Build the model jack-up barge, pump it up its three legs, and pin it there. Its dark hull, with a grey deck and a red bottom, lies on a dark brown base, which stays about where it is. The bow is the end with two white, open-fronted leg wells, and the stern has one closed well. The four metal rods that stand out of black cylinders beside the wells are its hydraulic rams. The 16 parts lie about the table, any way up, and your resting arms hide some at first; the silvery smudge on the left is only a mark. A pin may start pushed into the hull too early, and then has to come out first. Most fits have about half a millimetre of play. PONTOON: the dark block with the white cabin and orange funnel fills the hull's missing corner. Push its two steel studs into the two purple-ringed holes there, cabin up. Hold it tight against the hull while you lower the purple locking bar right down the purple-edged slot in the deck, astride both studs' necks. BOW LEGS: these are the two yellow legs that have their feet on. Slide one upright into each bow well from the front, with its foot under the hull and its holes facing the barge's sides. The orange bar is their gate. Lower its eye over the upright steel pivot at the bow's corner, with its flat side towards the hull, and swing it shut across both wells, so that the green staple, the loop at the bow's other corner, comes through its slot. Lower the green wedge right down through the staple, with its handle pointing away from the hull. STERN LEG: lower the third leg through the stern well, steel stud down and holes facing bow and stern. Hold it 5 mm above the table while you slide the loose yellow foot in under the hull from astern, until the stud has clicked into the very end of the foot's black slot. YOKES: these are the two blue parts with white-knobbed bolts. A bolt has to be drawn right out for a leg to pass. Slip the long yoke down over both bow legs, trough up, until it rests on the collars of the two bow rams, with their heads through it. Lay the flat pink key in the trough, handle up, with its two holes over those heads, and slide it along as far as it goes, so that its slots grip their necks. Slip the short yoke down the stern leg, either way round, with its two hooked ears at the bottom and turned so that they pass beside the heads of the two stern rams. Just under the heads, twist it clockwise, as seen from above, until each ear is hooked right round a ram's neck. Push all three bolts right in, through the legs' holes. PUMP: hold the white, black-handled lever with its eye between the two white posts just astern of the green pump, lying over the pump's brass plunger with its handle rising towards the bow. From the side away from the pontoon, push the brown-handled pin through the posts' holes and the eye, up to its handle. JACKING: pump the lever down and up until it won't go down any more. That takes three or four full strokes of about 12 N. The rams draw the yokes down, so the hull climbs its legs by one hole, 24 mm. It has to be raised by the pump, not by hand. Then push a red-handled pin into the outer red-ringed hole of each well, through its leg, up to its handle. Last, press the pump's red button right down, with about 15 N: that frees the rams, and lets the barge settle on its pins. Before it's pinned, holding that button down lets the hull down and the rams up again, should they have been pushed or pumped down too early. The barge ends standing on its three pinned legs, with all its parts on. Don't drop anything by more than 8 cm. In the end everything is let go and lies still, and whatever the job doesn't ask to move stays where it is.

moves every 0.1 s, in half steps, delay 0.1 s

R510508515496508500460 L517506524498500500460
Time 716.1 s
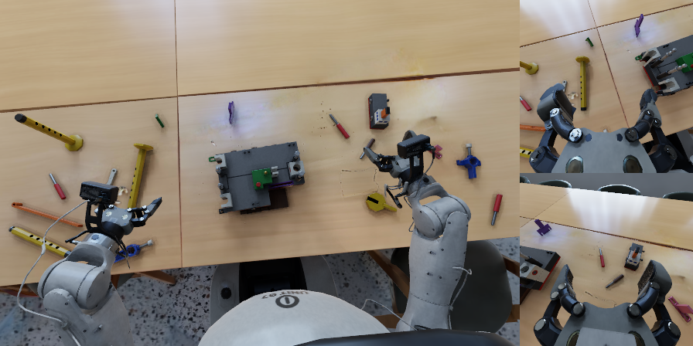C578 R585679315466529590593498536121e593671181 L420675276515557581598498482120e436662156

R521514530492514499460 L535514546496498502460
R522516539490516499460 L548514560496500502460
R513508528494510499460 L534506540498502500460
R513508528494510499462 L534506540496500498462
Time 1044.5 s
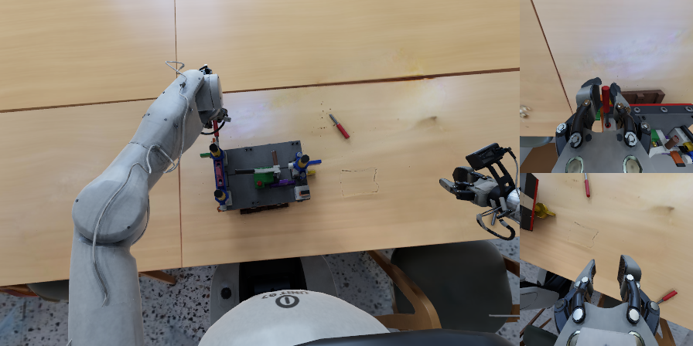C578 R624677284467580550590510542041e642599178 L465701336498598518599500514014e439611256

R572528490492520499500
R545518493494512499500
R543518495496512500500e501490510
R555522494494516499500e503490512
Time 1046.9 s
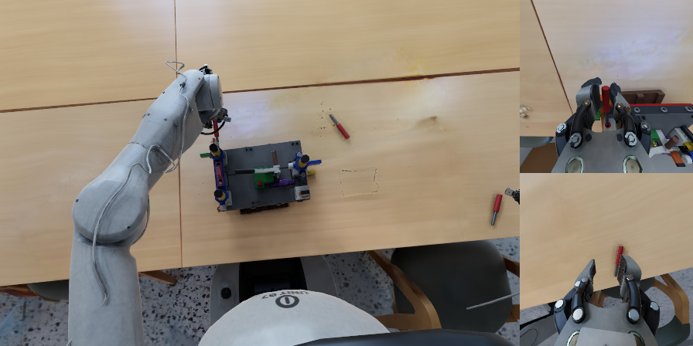C578 R690700277508591540597501478041e645604195 L465701336498598518599500514014e439611256

R535514496496510498500
R527512497498508500500
R521510496498506500500
R516508498498504500500
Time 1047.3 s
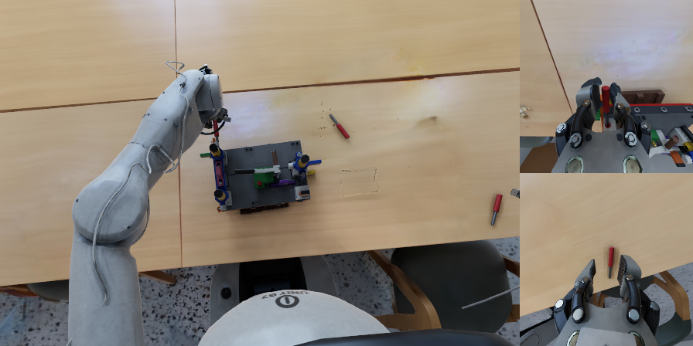C578 R697703276512592538596500472041e645606199 L465701336498598518599500514014e439611256

R510506499498504500500
R510506499
R510506499498504500500
R510506499
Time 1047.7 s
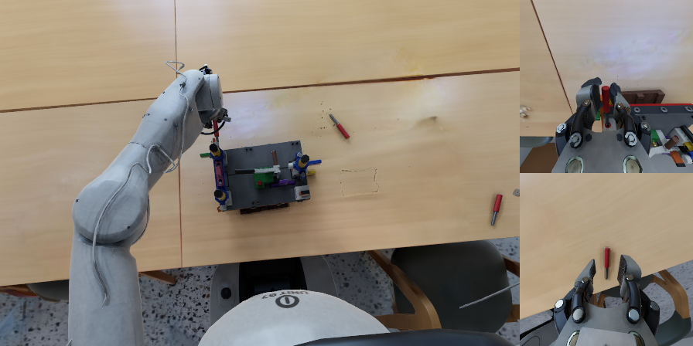C578 R699703276513592537595499469041e645607201 L465701336498598518599500514014e439611256

R508506499498504500500
R504504498
hold
hold
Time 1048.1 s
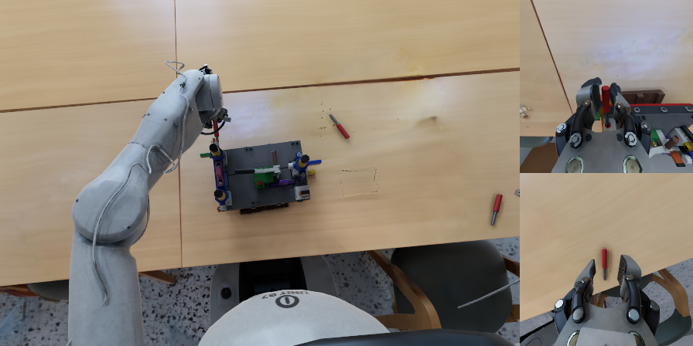C578 R701704276514592536594498467041e644608203 L465701336498598518599500514014e439611256

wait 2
R498524502 L502500498
R495548506500500502500 L504500496
R493558505 L504498496
R498552502 L500498496498500498490
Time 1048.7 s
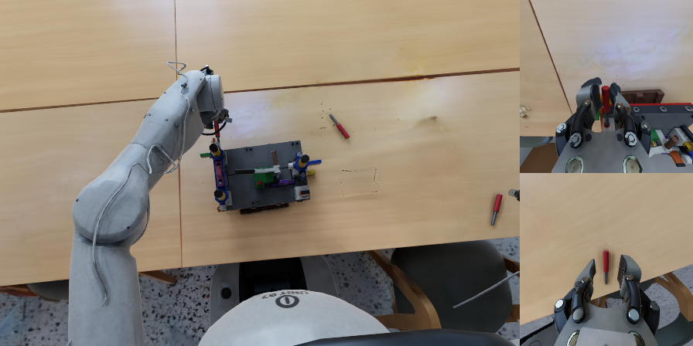C578 R700710277513592536594499467041e644610206 L466701335498598518599500514014e439611256

R498538500498500502500 L498496498
R498532500 L496496500
R502526502 L496496502
R500524502 L498498502
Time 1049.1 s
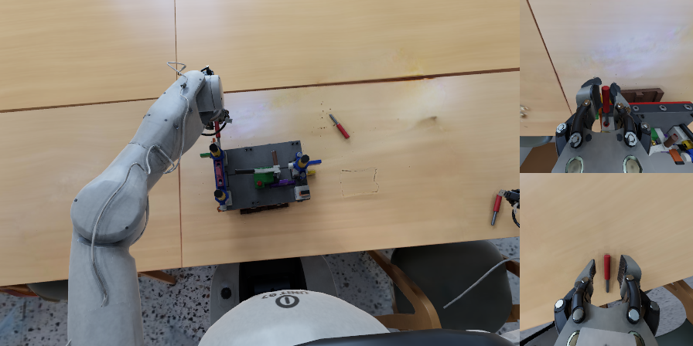C578 R699718278512593535594500467041e642614212 L466701334498598517599499514014e438611255

R502516502
R500512502
R502512502
R500512502
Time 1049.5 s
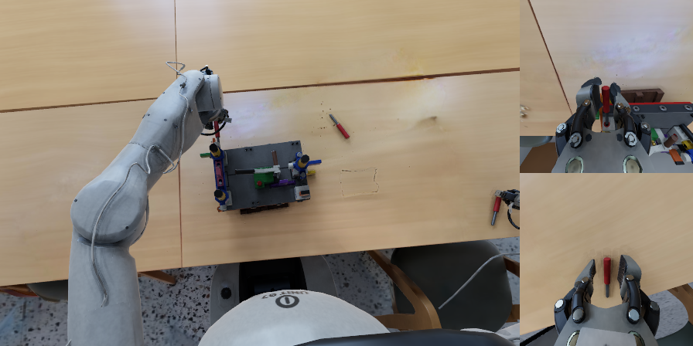C578 R700721278512593535594500467041e641617215 L466701335498598517599499514014e438611255

R502512502
R502512502
R500508502
R500504500500500500460
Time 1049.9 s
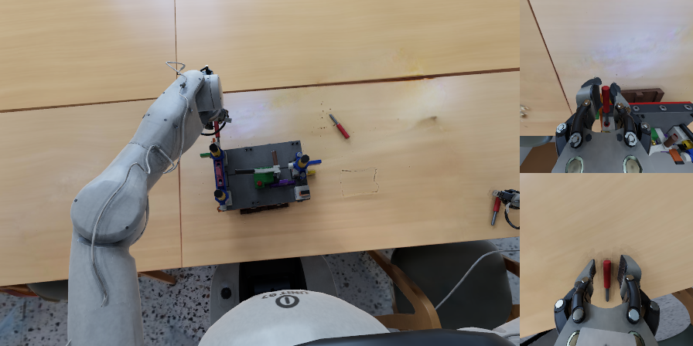C578 R700723278512593535594500467041e640619217 L466701335498598517599499514014e438611255

R500500502500500500460
R500500502500500500471
R500500502500500500487
R500500502502500500487
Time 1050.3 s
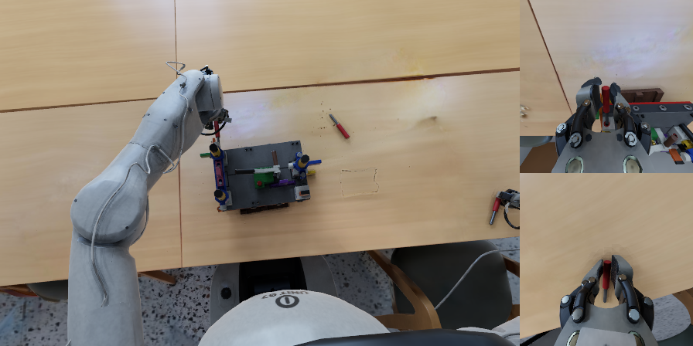C578 R700724278513593535594500467014e640619217 L466700335498598517599499514014e438611255

R500500500502500500487
hold
hold
hold
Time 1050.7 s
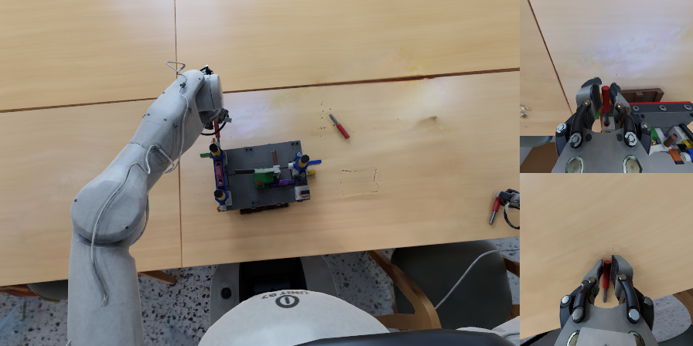C578 R700724278513593536594500466014e640618216 L466700335498598517599499514014e438611255

hold
R478468502496486498490
R458438501494472495490
R438444517500468496490
R433472525502472496490
R437490521502476498490
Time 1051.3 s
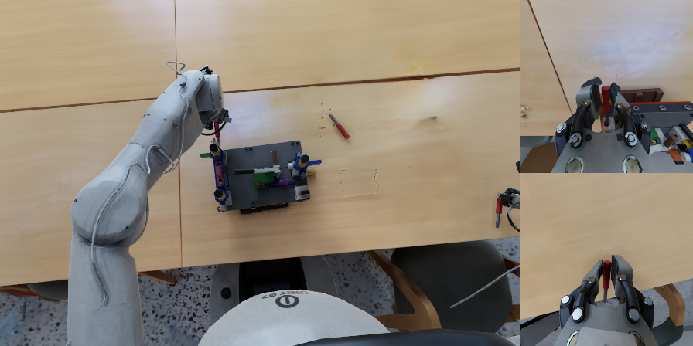C578 R692716277510594533599495484014e644611208 L466700335498598517599499514014e438611255

R466492512502486498490
R477494509500490498490
R475494511500488498490
R471494511500488498490
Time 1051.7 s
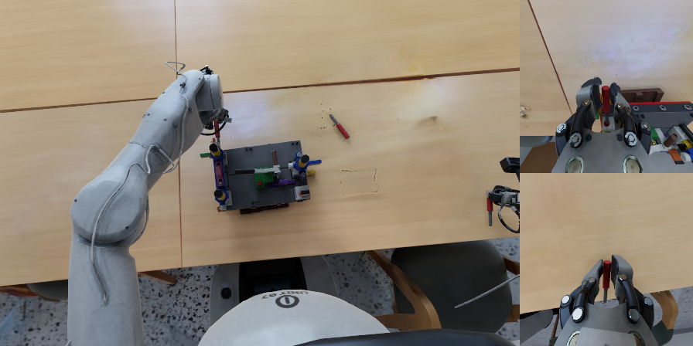C578 R684716279508594534600493495014e644609204 L466700335498598517599499514014e438611255

R477494507500492498490
R483494508502492498490
R485494506502492498490
R485494506500494498490
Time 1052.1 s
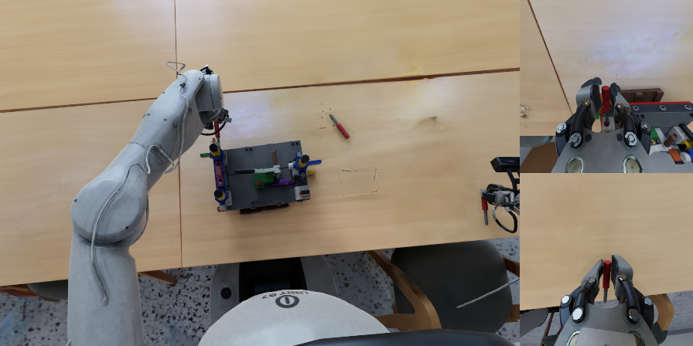C578 R679716280507594534600492502014e644608203 L466700335498598517599499514014e438611255

R485494508500494498490
R485494508502494498490
R493494507
R499496506
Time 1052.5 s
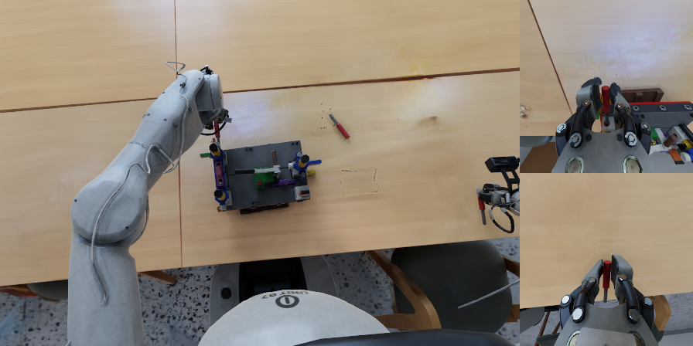C578 R676715280506594534599491506014e645608202 L466700335498598517599499514014e438611255

R501496506
R501496506
R502496504
R502496504
R502496504
R502496504
R502496504
R502496504
R502498504
hold
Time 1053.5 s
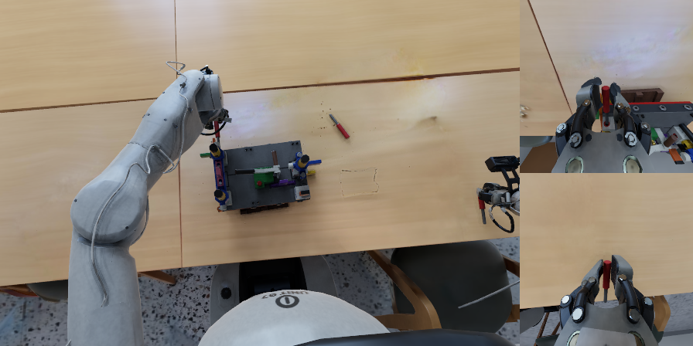C578 R676715281506593535599491506014e645608202 L466700335498598517599499514014e438611255

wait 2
R471498505498486498490
R439496509499474494490
R436496511498476496490
R439494507498476498490
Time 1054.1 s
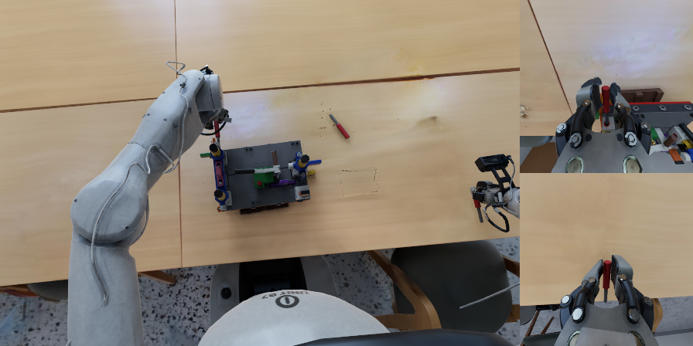C578 R670714282505594535598488517014e645607201 L466700335498598517599499514014e438611255

R435494507498472496490
R439496507498476496490
R439496507498476496490
R433494507497472494490
